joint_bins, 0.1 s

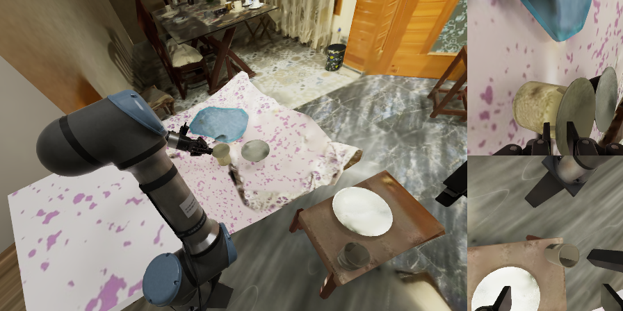R joints -74 -87 -92 -110 105 150, 384 -262 352, -37 16 -91, -61 70 37, 87. L joints -35 -116 -106 -76 47 38, 532 511 96, 36 -68 -64, 30 -57 77, 20. Camera 70 2 785, 51 41 -75, 41 -89 -20

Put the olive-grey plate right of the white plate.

128 128 128 128 128 128 255 128 128 128 128 128 128 59
